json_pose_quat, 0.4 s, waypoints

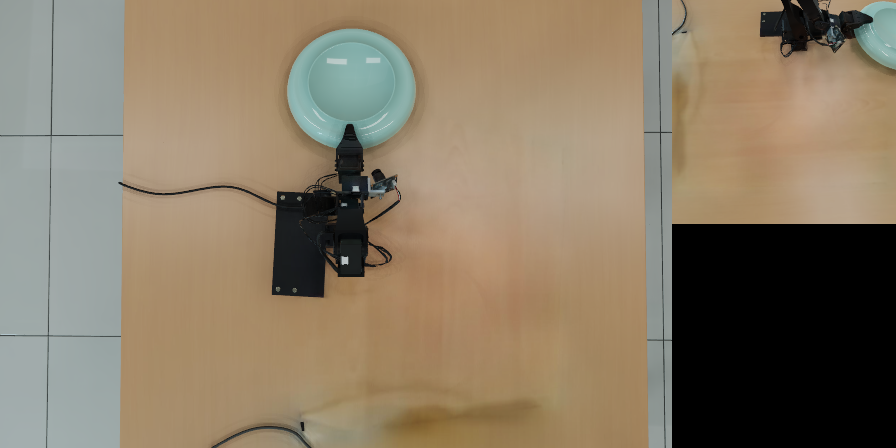R 132 1 51, 92 0 -38, 38 -1 92, 31. Camera 0 0 706, 2 3 -100, 0 -100 -3
{"arm": {"position": [0.132, 0.001, 0.051], "rotation": [0.392, 0.590, 0.586, 0.393], "gripper": 0.031}}

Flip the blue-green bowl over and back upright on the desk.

{"arm": {"position": [0.153, 0.001, 0.116], "rotation": [0.470, 0.531, 0.525, 0.471], "gripper": 0.011}}
